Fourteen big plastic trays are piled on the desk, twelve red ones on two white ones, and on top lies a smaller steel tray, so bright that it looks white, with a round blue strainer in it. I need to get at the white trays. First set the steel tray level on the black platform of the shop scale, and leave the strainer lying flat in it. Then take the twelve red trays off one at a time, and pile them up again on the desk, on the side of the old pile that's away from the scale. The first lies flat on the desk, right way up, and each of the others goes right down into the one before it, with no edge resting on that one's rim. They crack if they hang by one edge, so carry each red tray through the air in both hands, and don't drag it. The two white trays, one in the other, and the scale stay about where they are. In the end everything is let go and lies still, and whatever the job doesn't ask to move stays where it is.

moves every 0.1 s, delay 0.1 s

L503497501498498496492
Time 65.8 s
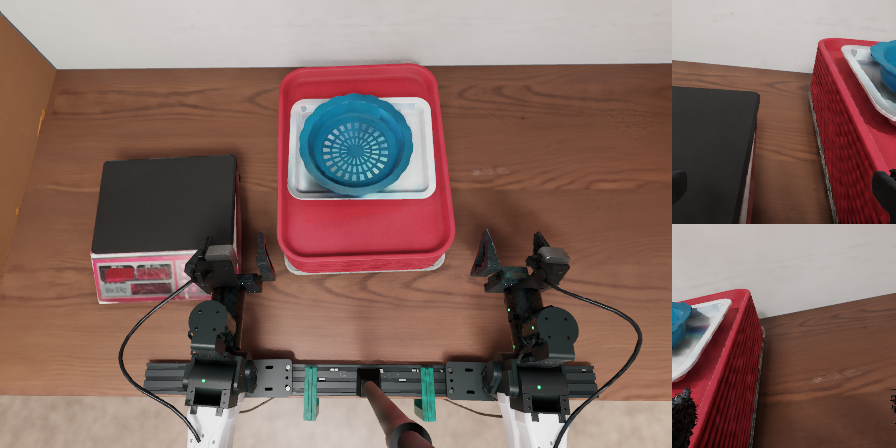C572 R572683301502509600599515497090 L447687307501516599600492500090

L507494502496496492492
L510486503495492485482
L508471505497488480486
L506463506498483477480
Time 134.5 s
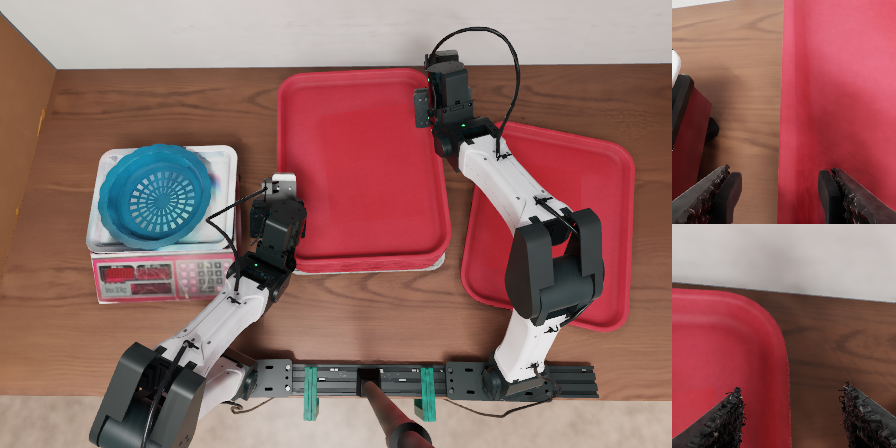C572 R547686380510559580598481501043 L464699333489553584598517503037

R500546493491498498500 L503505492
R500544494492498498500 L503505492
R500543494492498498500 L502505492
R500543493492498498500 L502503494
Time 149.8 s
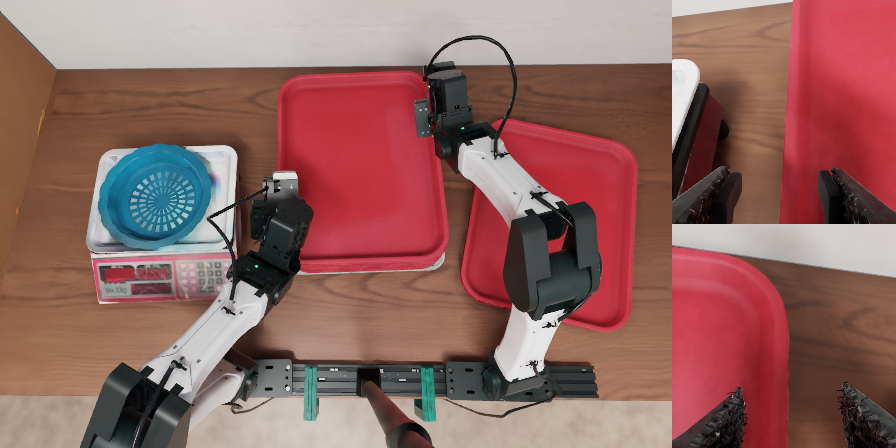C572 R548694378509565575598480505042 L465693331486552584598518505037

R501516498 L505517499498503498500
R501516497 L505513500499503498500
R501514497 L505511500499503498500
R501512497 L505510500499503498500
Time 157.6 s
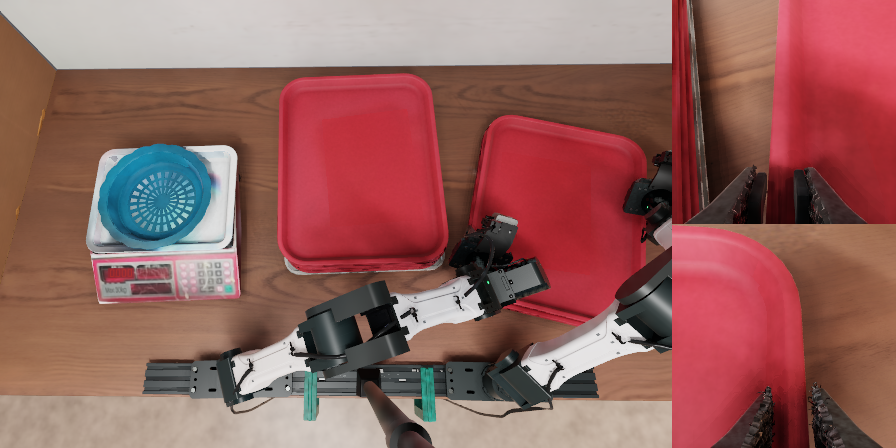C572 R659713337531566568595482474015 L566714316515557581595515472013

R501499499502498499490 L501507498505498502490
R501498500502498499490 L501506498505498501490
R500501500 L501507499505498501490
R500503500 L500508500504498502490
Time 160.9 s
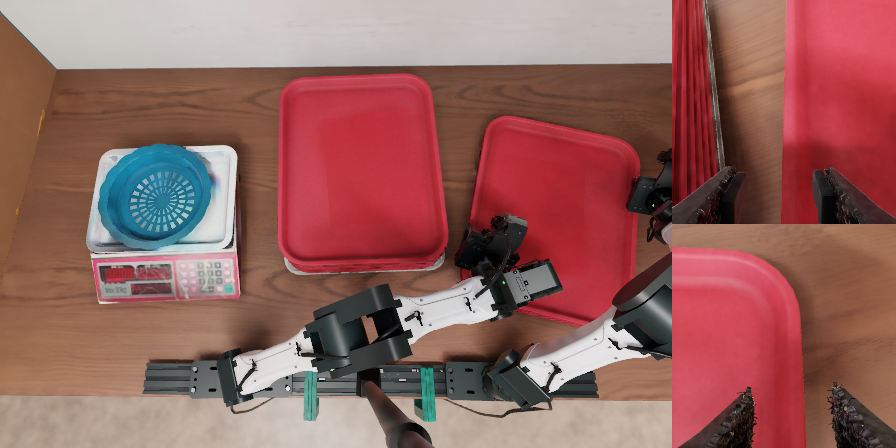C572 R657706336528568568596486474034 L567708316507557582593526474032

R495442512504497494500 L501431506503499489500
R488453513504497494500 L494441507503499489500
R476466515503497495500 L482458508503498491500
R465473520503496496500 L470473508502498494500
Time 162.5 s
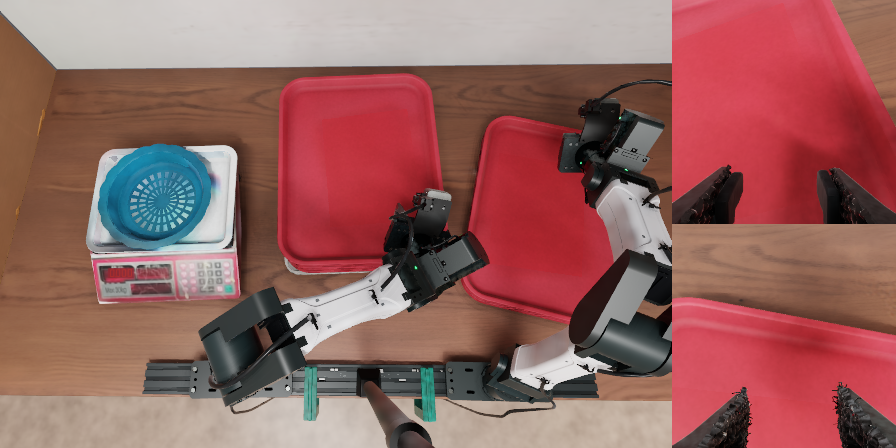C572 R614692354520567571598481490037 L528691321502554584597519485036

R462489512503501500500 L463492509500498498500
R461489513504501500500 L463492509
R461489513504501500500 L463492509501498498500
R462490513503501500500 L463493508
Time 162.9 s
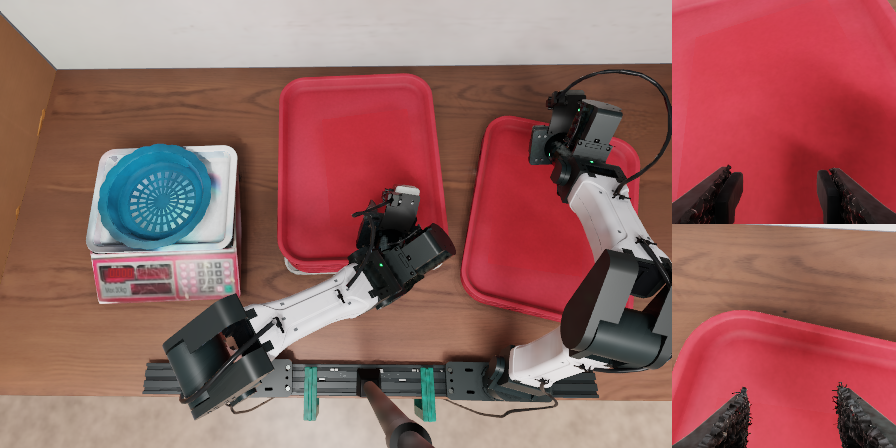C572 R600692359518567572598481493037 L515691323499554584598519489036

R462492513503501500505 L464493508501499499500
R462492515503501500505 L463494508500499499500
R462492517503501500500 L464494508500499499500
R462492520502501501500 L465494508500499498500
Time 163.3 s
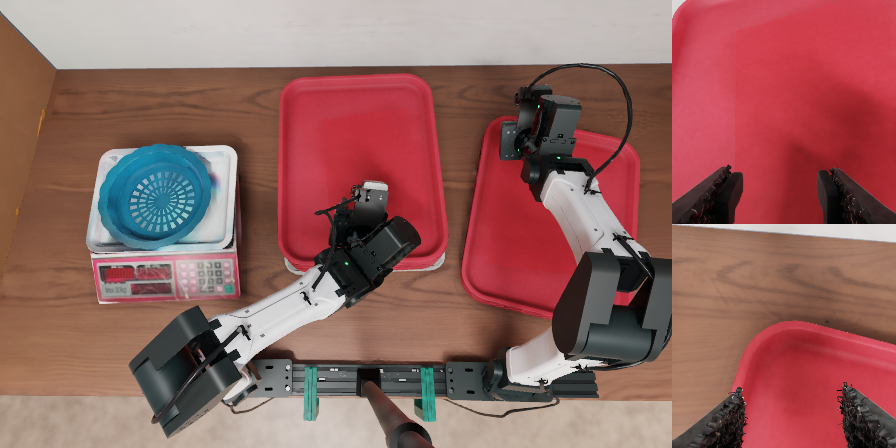C572 R586691362516566573598480496042 L502691325496554584598519493036

R462493522502501501500 L465495507501499498500
R462494521502501501500 L465495507
R461495520502501501500 L465496507500500499500
R461496520502501501500 L465496507500500500500
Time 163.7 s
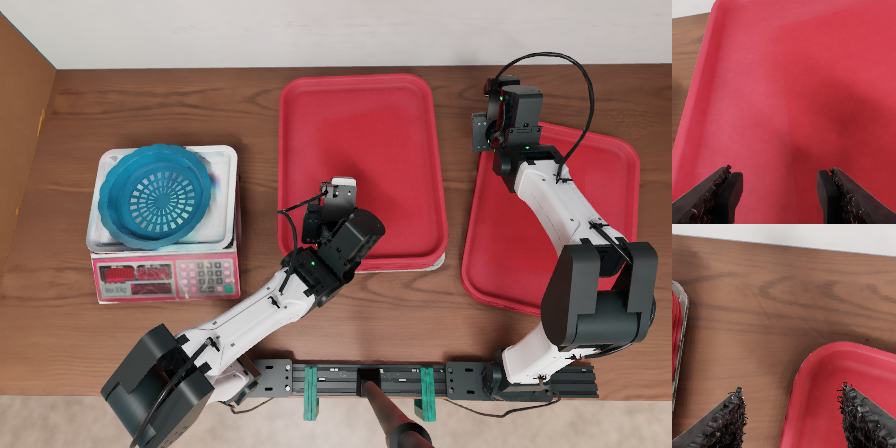C572 R573691367514566574598480499042 L489691327493554584598518497036

R461496520502501501500 L467496507
R461496519502500501500 L466497507501501499500
R460496519 L466497507501501499500
R459495519502500501500 L467497507500501500500
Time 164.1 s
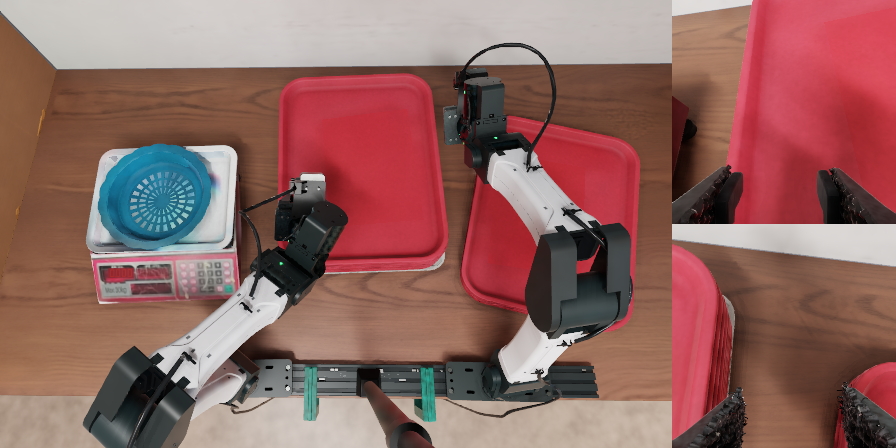C572 R560692372512566574598480503042 L476691329489554583598517501036

R466500517 L474501506
R473504515 L481505505501503499500
R485513511 L491514503501503499500
R492516509 L496518502500503499500
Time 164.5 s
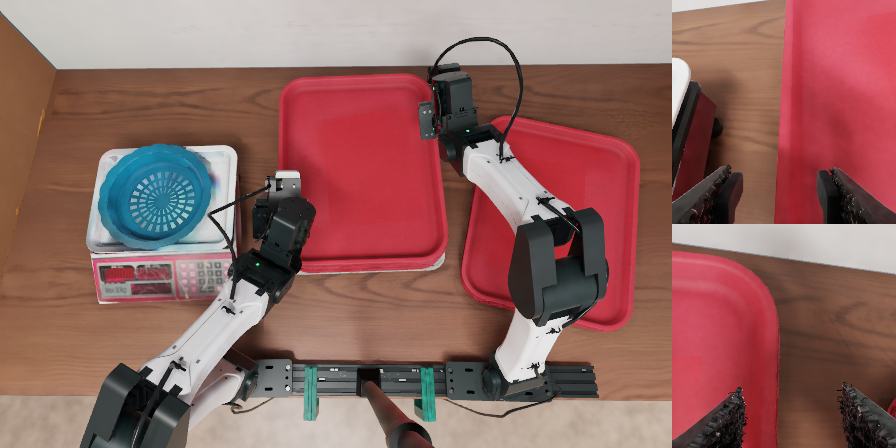C572 R549694376510566575598480505042 L466693331488554583598517503036

R496516507 L499520502
R497519503 L498520502
R497522500 L499517501
R497523498 L499513502
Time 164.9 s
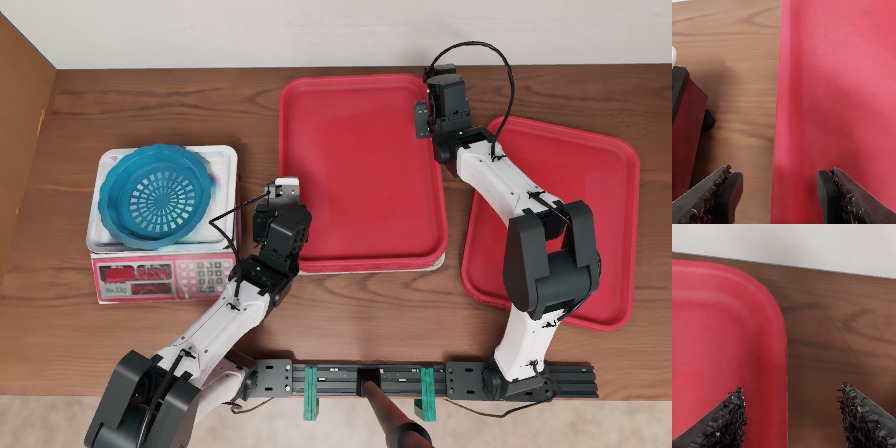C572 R549697378511563577598480503042 L466700330489554583599516502036

R497521499 L499510502
R496518499 L499510502
R496518499 L498509503
R496518499 L498510503
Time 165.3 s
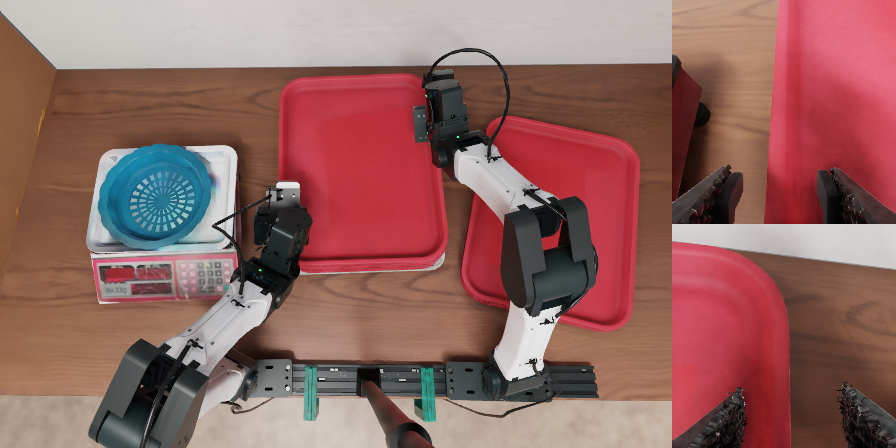C572 R549700378511564576598480503042 L466702330489554583599516502036

R496517499 L498508502
R496514498 L499505502
R496512498 L499501503
R496510499 L499500503
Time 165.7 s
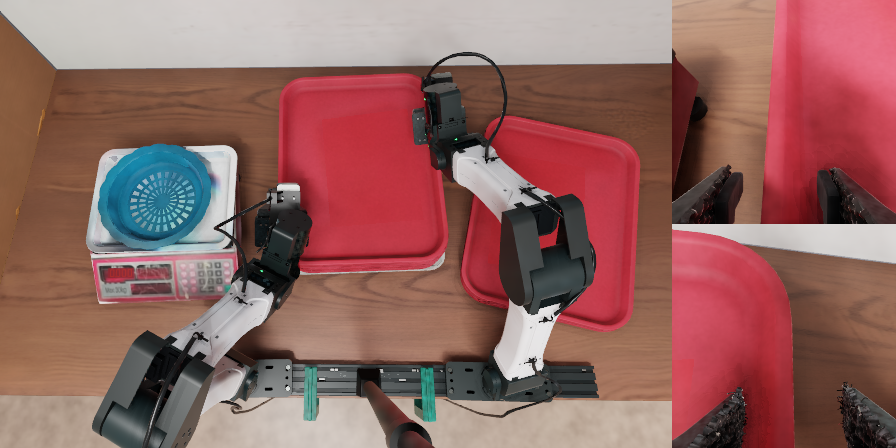C572 R549702378511564576598480503042 L466705330489555583599517502036

R497510499 L499500503
R497509499 L499500503
R497510499 L500501502
R497508499
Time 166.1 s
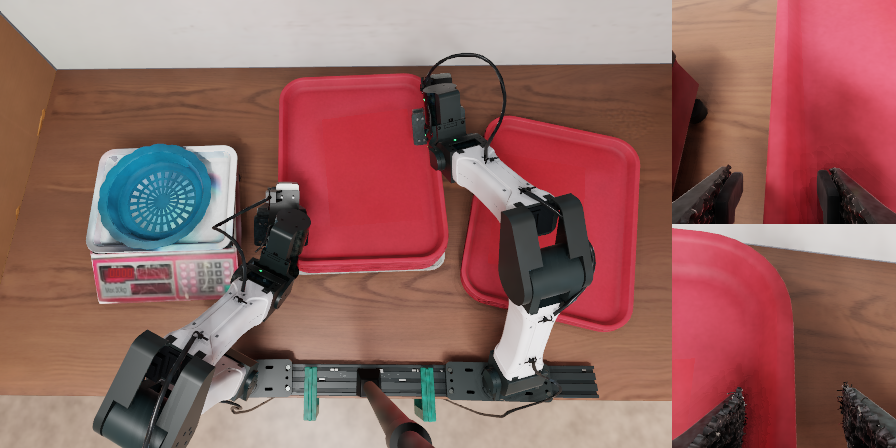C572 R548703378511564576598480502042 L465705331490554583599516501036

R498505500
R500502500
hold
hold
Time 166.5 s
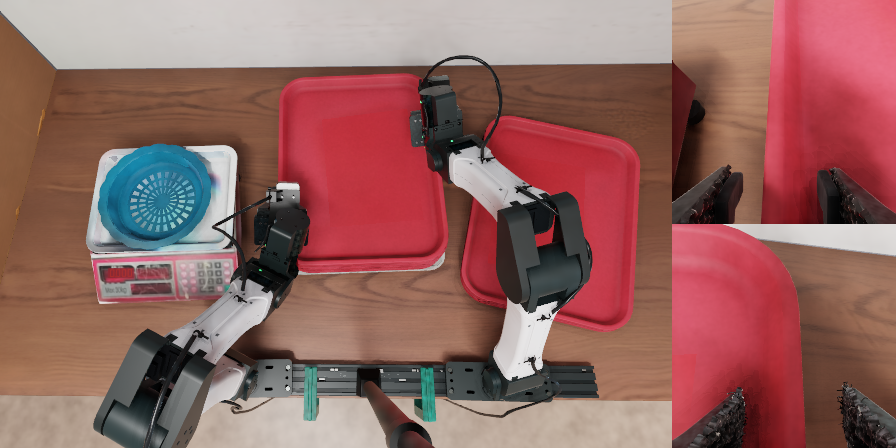C572 R548704378512564576598480502042 L466705331490555583599516501036

R499501500500499499478 L500500500501500500484
R498501500500499499478 L499500500501500500484
R498501500500499499470 L499500500500500501472
R498499500500499500480 L500500500500500501479
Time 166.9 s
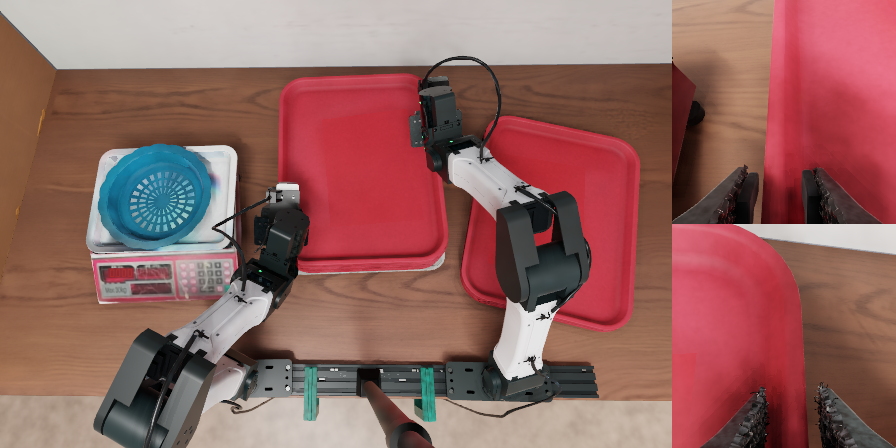C572 R547705378512565575598480502019 L465705331490554584599516501017

R499499500500499499485 L501499500500500500488
R499499500500499499485 L501500500500500500487
R499499500500499499485 L501499500500500500488
R498480506505500500490 L503484505504500499490
R497460512509500501490 L504468511508499497490
R498451508506500501490 L503455508506499498490
R499442504503500500490 L502442504503500499490
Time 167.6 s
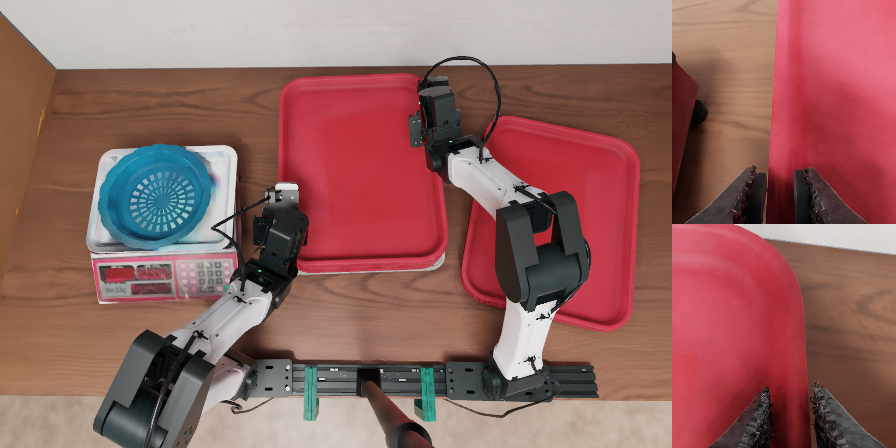C572 R547704378511565575598480502016 L465704331490555583599516501013

R503438502504500500490 L505440504504500499490
R508436501506500499490 L509444504505501499490
R523440499508502499490 L520453506507501499490
R536443497509502499490 L532459506509502499490
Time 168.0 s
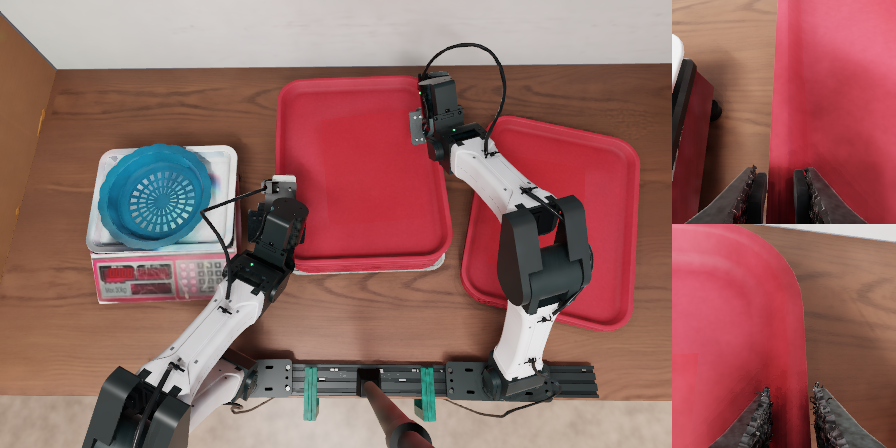C572 R547701376511571570598481504016 L465696329489560579598518500013

R544449494510503499490 L540466505509503499490
R547460489508503499490 L544473503508504498490
R546468488507502499490 L543479502506503499490
R545469488507502499490 L542480501506503499490
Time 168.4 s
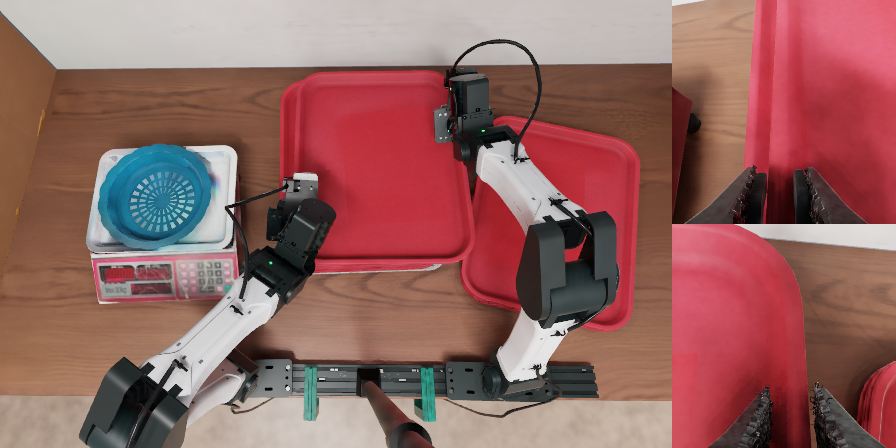C572 R560695372514570571598481500016 L476692328492558581598518497013

R544467489507502499490 L543478502506502499490
R544465489508502499490 L543478501506502499490
R543465489508501499490 L543478501507502498490
R544466489508501498490 L542479501507502498490
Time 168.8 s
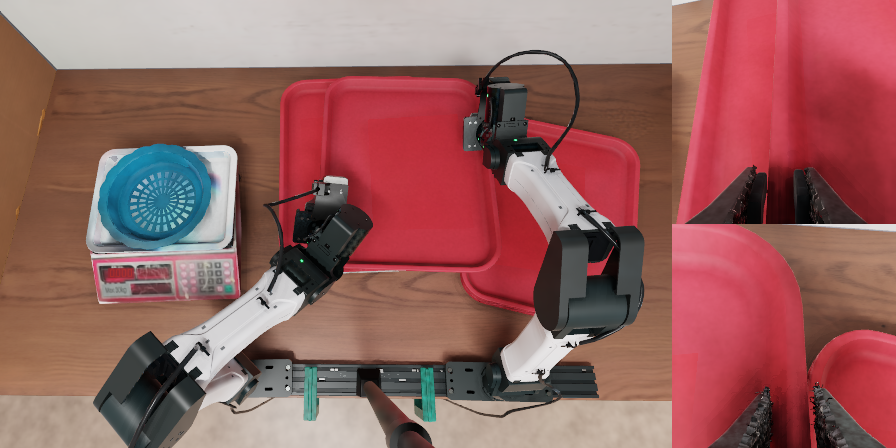C572 R576696367517570569598482495016 L490692326496558581598518492013

R543467489508501498490 L542479500506502498490
R542468489508501498490 L542479500506502499490
R543468488508501498490 L543480500506502498490
R542467489508500498490 L542480500506502498490
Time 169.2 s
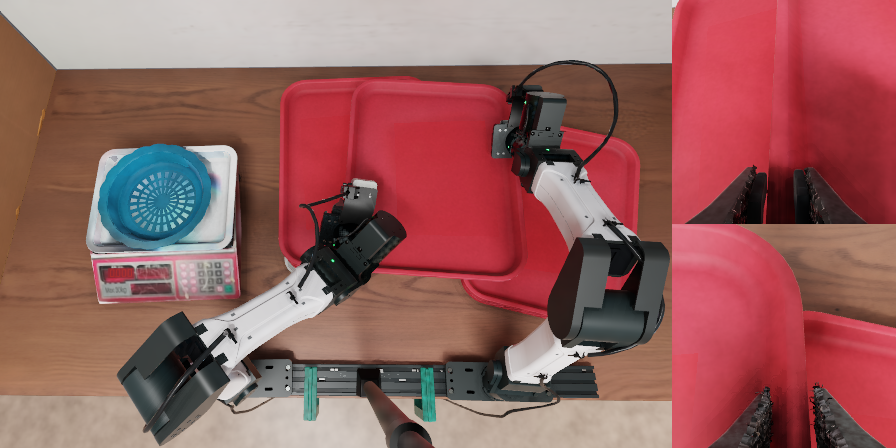C572 R588696363519570568598482492016 L501692325498558581598518489013

R542467489508500498490 L542480499506501498490
R541467489508500498490 L542480499506501498490
R542468488508500497490 L543481498506501498490
R542467488509500497490 L543481498506501498490
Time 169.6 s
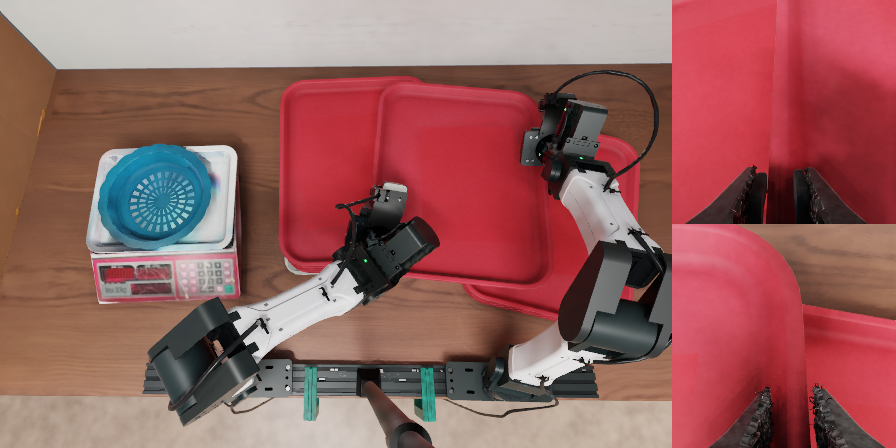C572 R602696358521571568598483488016 L514693323501558581597518485013

R540467488509500497490 L542481498506501498490
R540467488508500497490 L542481499507501498490
R541466488508500496490 L542481498507501497490
R541466489508500496490 L543482498506501497490
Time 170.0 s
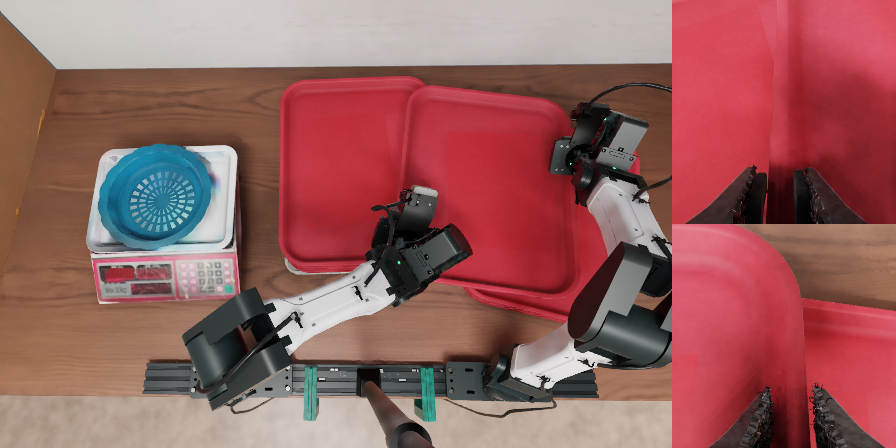C572 R616697353523571567597483484016 L527693322504558581597518482013

R540467489508500496490 L543481498506501498490
R540467490508500496490 L543481498506501498490
R540468492508500496490 L542482499507501497490
R540468494508499496490 L541482499507500497490
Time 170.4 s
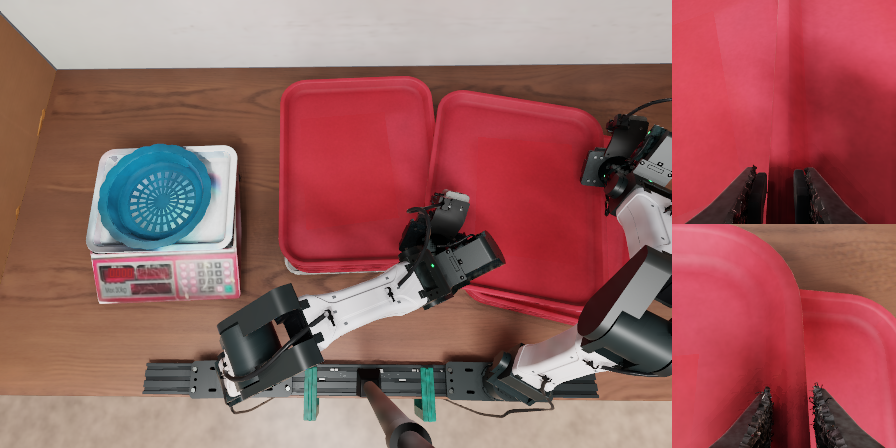C572 R631696345527570566596483479016 L540693319508559580596518477013

R540470496507499497490 L541482499507500498490
R540474496506498497490 L541483499507500498490
R540477494506499497490 L541485498506500498490
R540478493506499498490 L541486497506500498490
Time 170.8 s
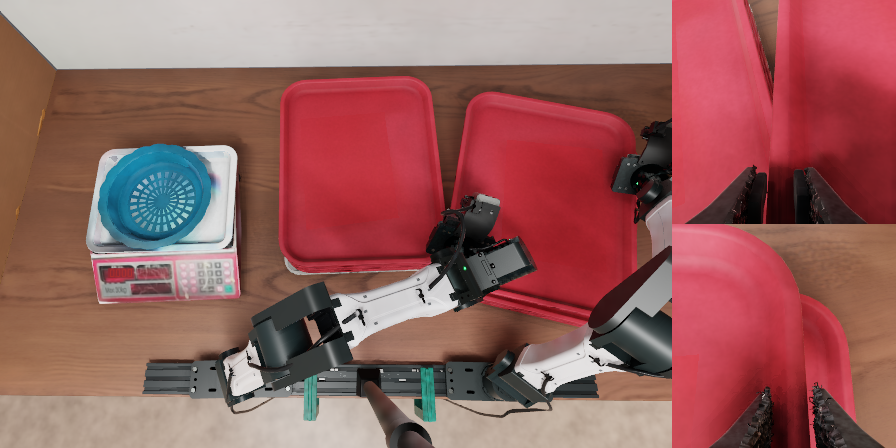C572 R644695341530569566595482475016 L552693318511558580595518474013

R540478493506499498490 L541486497506500497490
R532482496506498497490 L533493499507500497490
R523488499505498497490 L525498500507499497490
R513500503505497497490 L515510501506498498490
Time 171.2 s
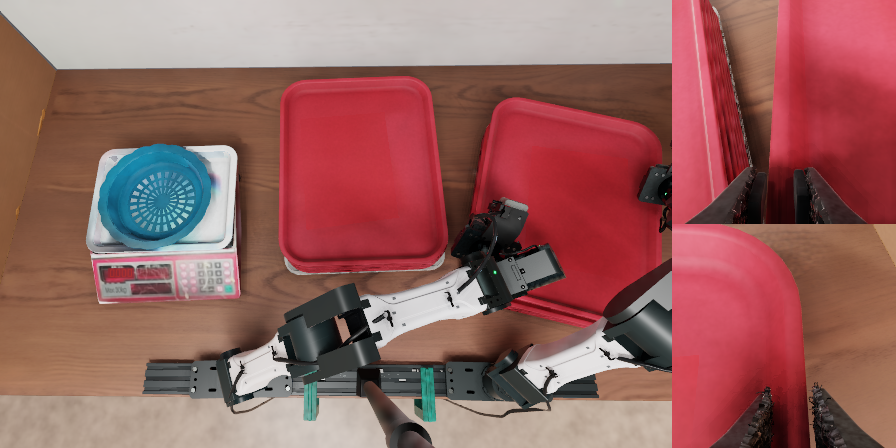C572 R656697336532569565594483472015 L563696316513559580594518471013

R508508506505497497490 L510519502506498498490
R504515504505497498490 L506525501506498498490
R500519499502497500490 L502523499505499500490
R499520497 L501520498504499501490
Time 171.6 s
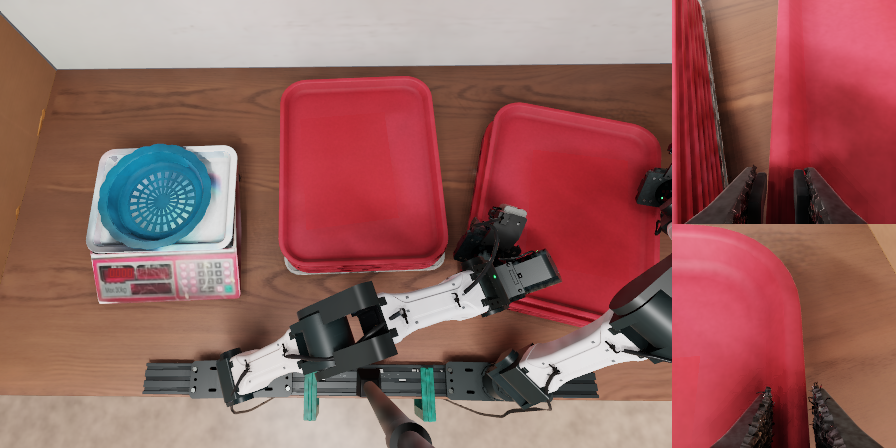C572 R659703338533566568594481472015 L566704317515557581595516472013

R499514498 L501516499504499501490
R500508499502498499490 L502512499505498500490
R499506499502498500490 L501510499505498500490
R500504498 L501508499505498500490
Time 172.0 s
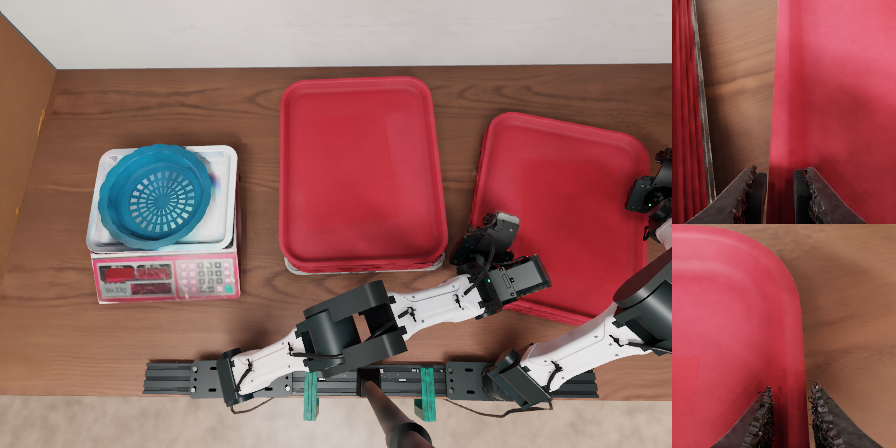C572 R659710338533566568594481473015 L566712317514557581595516472013

R499502499 L501505499505498501490
R499502499 L501504500504498501490
R499504499 L500505501504499501490
R499506499 L500507501504499500490
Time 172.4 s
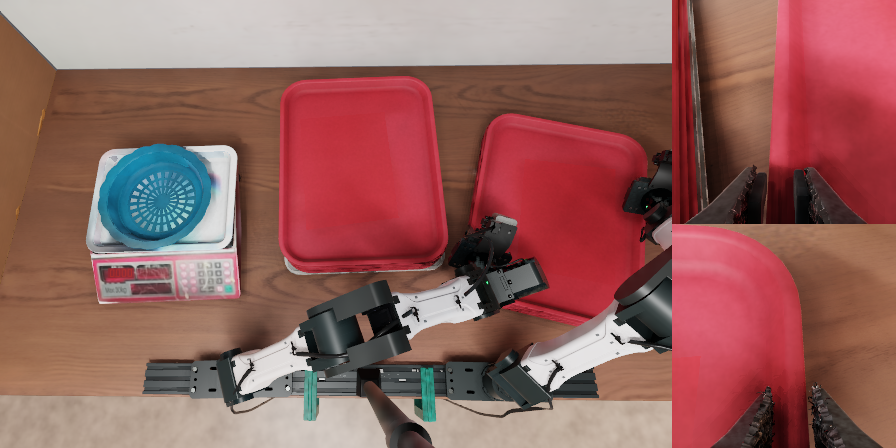C572 R659712338532565569594482473015 L566714317514556582595516472013

R499508499 L500508501503499501490
R499509498 L500507501503499501490
R499506497 L500505501
R499504497 L500504500
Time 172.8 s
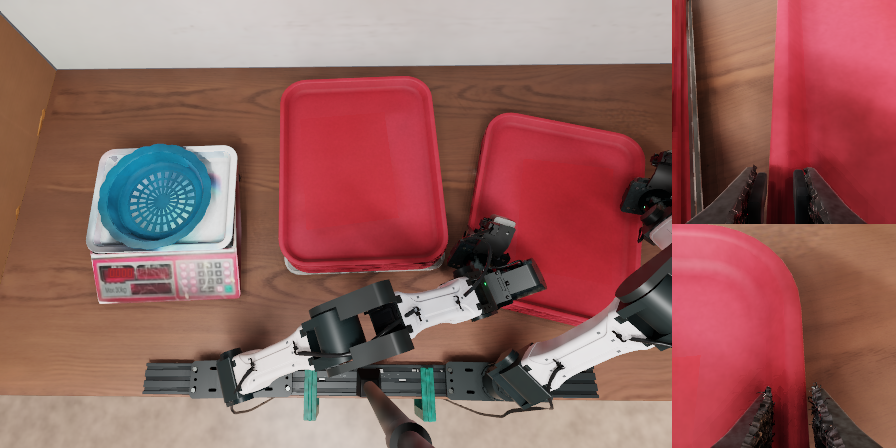C572 R659714339531564570595483473015 L566716317514555582595516473012

R499503497 L500504500
R499503497 L500504500
R499503497 L500504500
R499503497 L500504500
R499503497 L500504500
R499503497 L500504500
R498503496 L499504499
R497503494 L498504498
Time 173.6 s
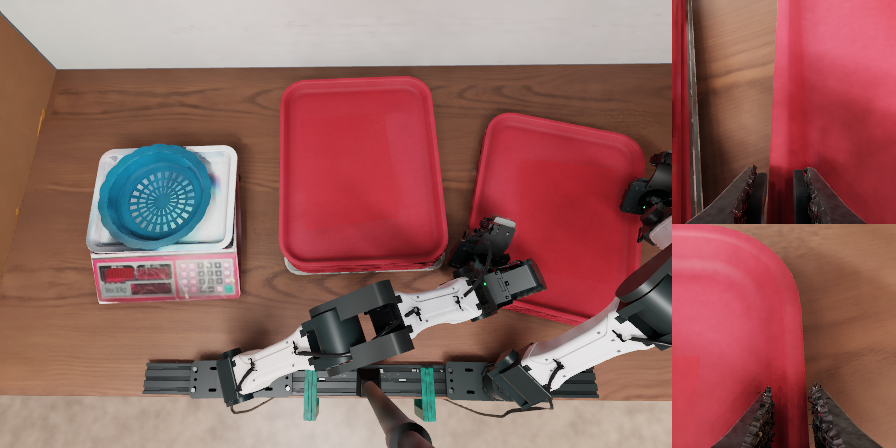C572 R659714339532564570595483473015 L566716317514555582595516473012

R500497496501500499506 L496501496502499502507
R504491498504501500500 L495498494501499503500
R504491498503501500519 L495498495501499502520
R504491499503501500519 L497498495501499502520
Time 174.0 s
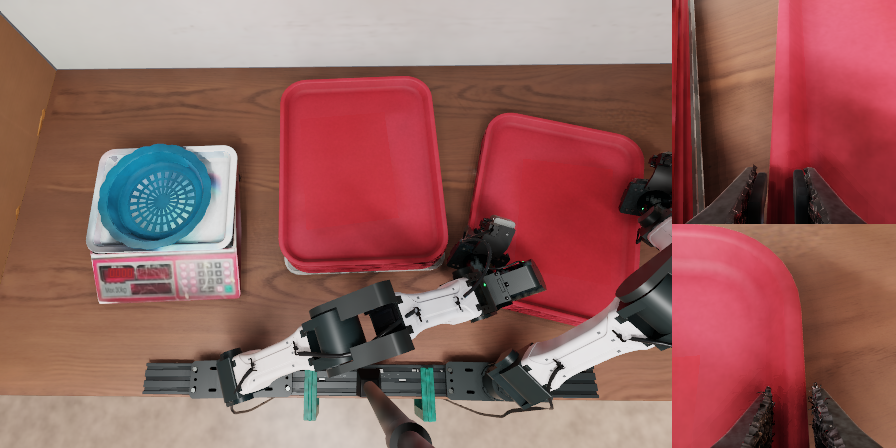C572 R658714338532563570595483473019 L566716317513554583595518473016

R503489500503500499510 L498497496501499501511
R503490501 L499495496
R503489501 L500495496
R503489501 L500495496
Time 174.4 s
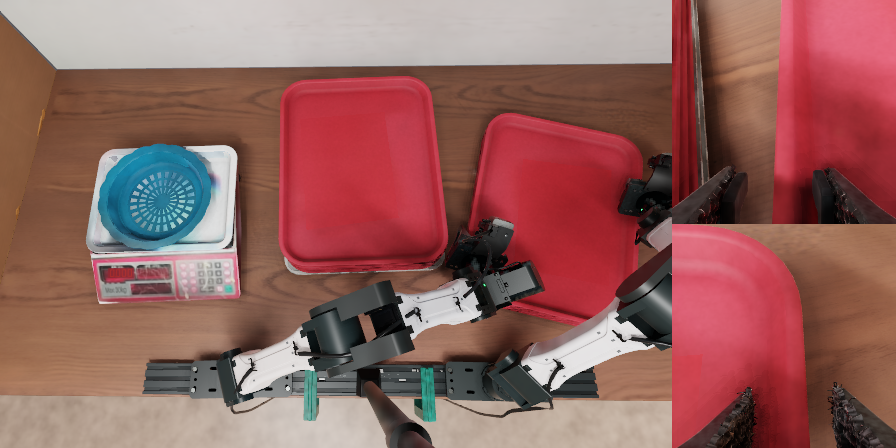C572 R658715338532564570595483473033 L565717317512555583594519473031

R502483501 L504488498
R502477501 L508482501
R501464501 L514465505501500497500
R502449503502500498500 L519452508502500495500
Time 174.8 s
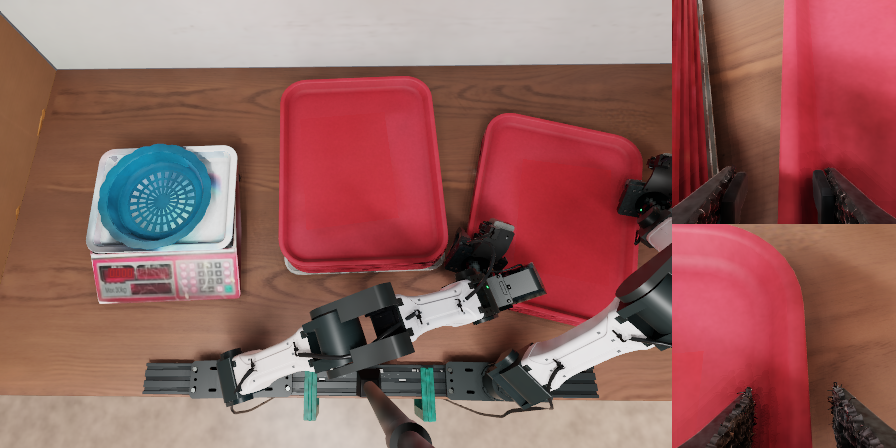C572 R657715337531565569595484473033 L564715316510556583593523473031

R505432506503499496500 L517441507502500493505
R507422509504499494500 L512434506502500493505
R502429511505498493505 L503439505502500493500
R496441511504498494505 L500440506502499490500
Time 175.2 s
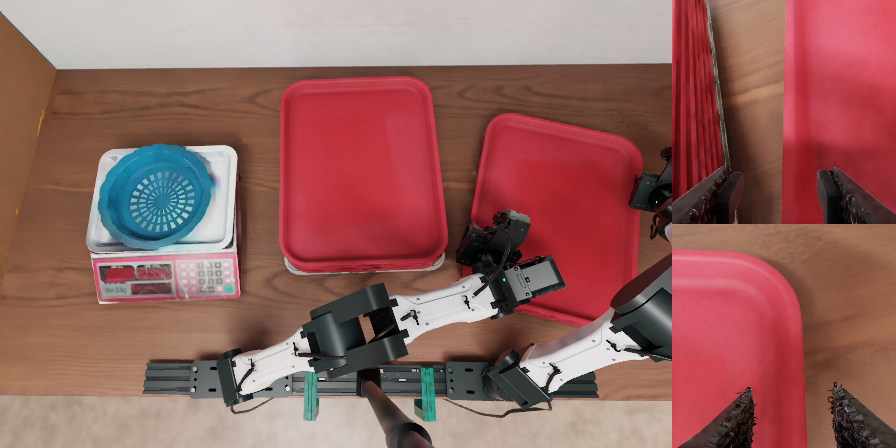C572 R657703337529568567595486474034 L567705317509556582593525473035

R483459512503498495500 L487450508502498491500
R471468517503497495500 L478461509502498492500
R461474519503496496500 L467474509501497494500
R457482516502498498500 L460484512501496496500
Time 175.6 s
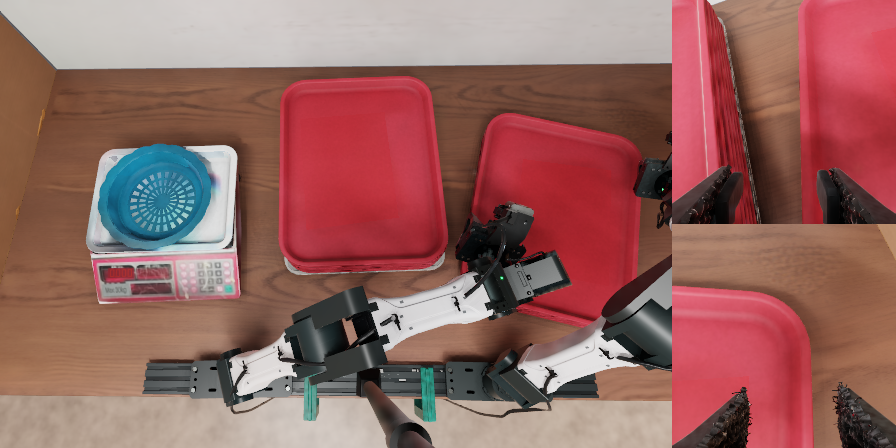C572 R651694341528566569596483477037 L563694316511554583594521474035

R460488513502499499500 L460489512500496497500
R461489513 L460490511500496497500
R461489512502500499500 L461488511501497497500
R462487512 L462488511501497497500
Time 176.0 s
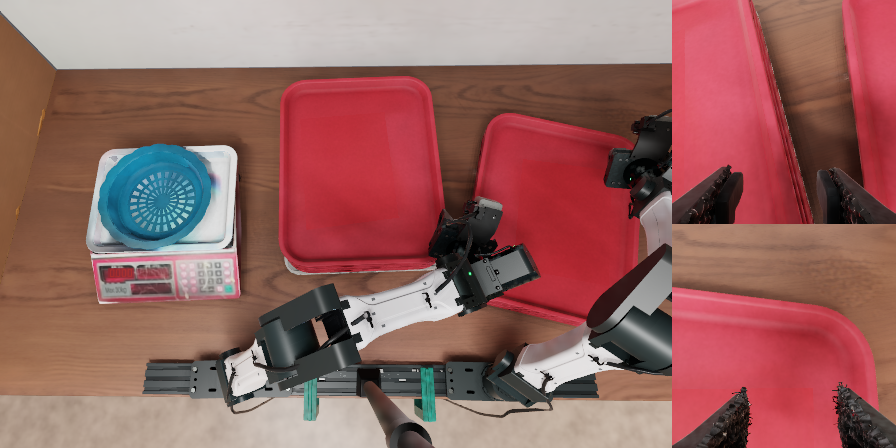C572 R637694346525567570597482483037 L550694318507554584596520478035

R462487512502501499500 L462489511501497497500
R461487512503501499500 L462490510500497497500
R463488512503501499500 L462491509500498498500
R463488512503501499500 L462491510500498498500
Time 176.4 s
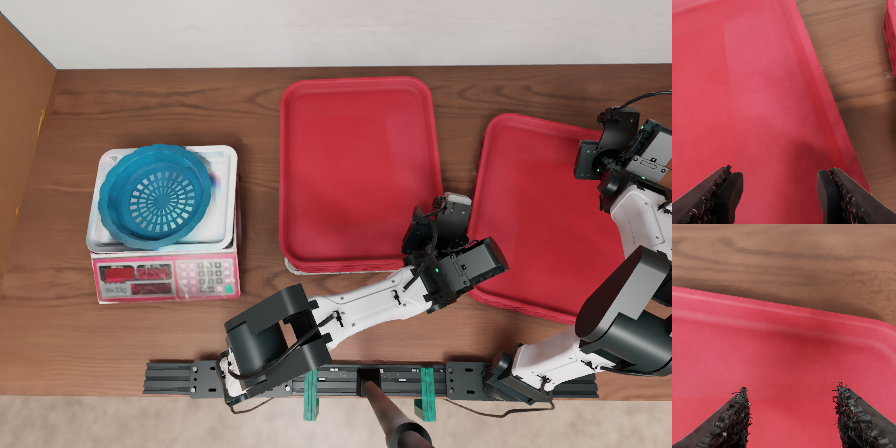C572 R623694351522567571598482487037 L537693320504554584596520482035

R463488512503501499500 L462491509501498498500
R463488511 L463492509501498498500
R463487511503501499500 L463493508500498498500
R464487511503501499500 L463493509500498498500
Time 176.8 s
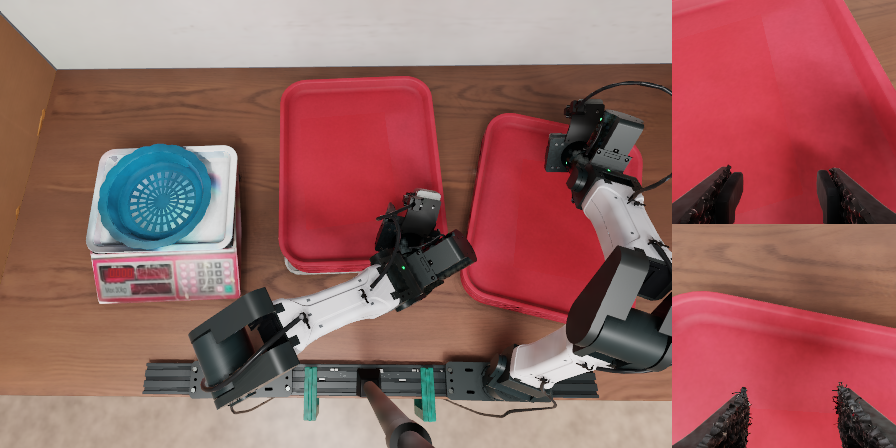C572 R609694356520567572598481491037 L525693322502554584597519486035

R463487512503501500500 L462494509500498498500
R462487513503501500500 L462494508501498498500
R463487514503501500500 L462495508500498499500
R464487516503502500505 L463495507500498499500
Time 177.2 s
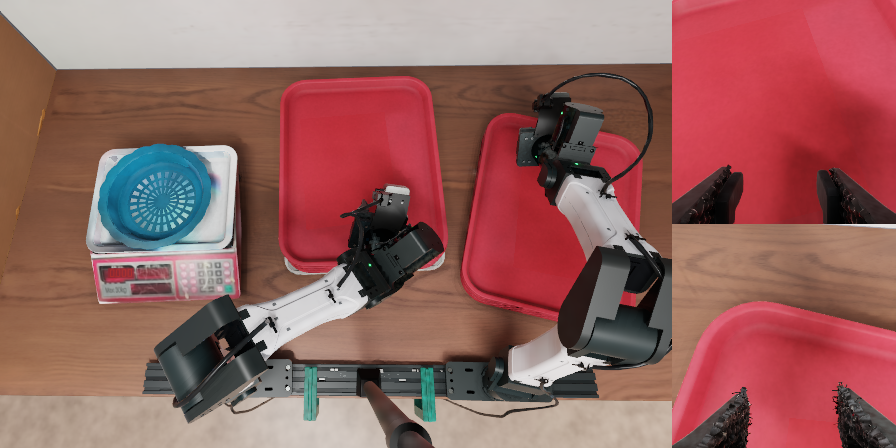C572 R595695360517567572598481495037 L512692324499554584598518490035

R464488518503502500505 L463495508
R464489519503502500500 L463496507501499499500
R463494519502501500500 L463497507500499499500
R463496519 L463497507500499500500
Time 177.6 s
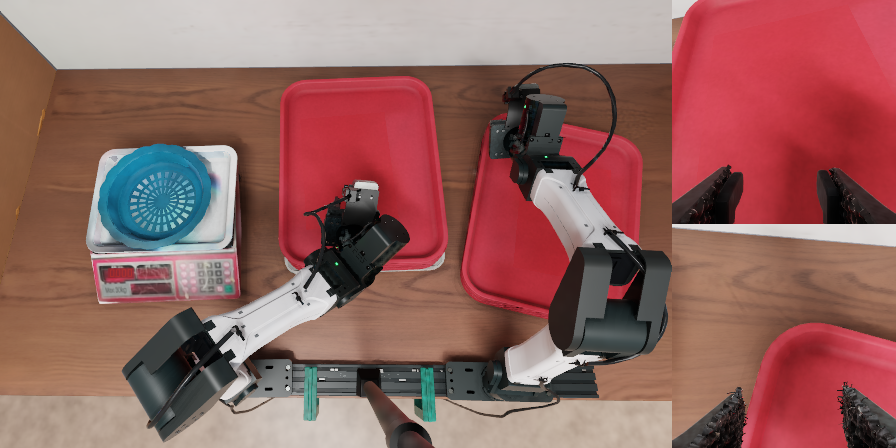C572 R582693364515565574598481498042 L499692326496554584598518494035

R463495519501501500500 L464497507
R463494519 L464497507500500499500
R463493520502501500500 L464498506500500499500
R462494520 L465498506500500499500
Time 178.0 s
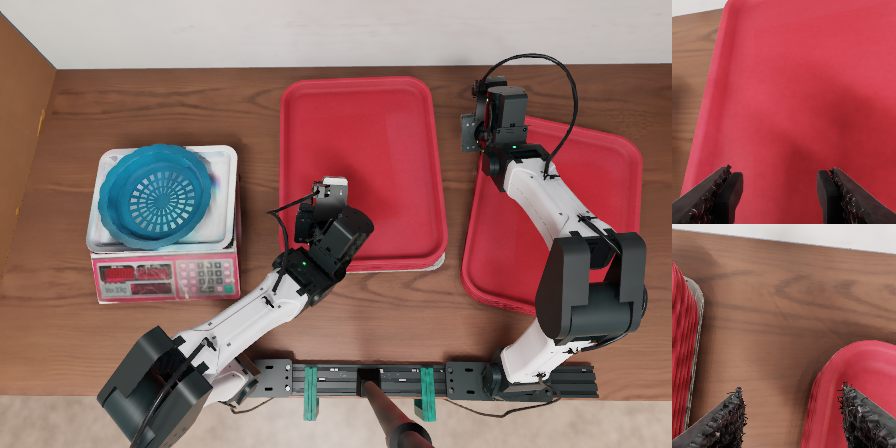C572 R569694369513566574598480501042 L485692328492554584598518498035

R462495519502501500500 L465498506500500500500
R461495519 L465499506500500500500
R462495518502501500500 L467499506
R470499516 L475504504501502499500
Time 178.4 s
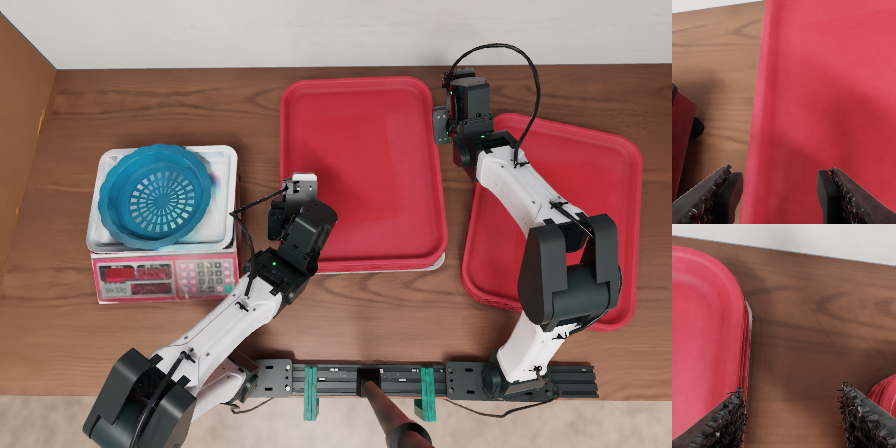C572 R555694374510566574598480504042 L472693330488554583598518502035

R478504513502502500500 L483508503
R489512509502503500500 L491518502500503500500
R495515508502503501500 L496521501
R497516505502503500500 L498523501
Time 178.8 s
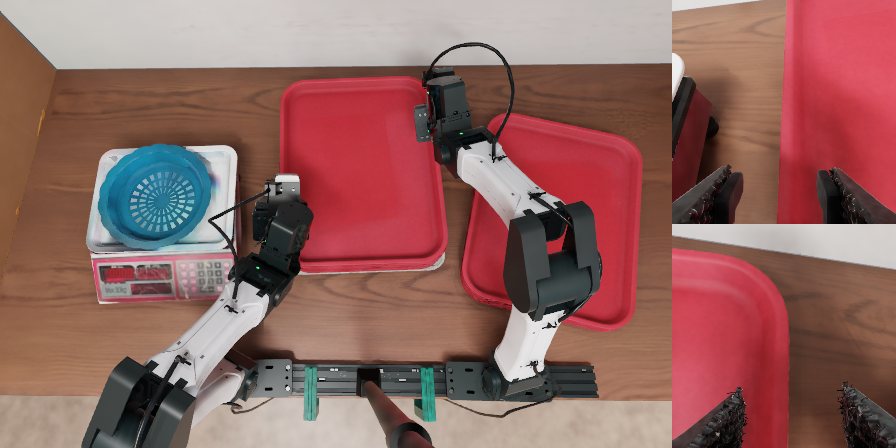C572 R548697377510565575598480505042 L466696331489552584599516503035

R499520501 L498523500
R499523498498502499500 L497519501
R499522497497502500500 L497515501
R498519498 L497513501
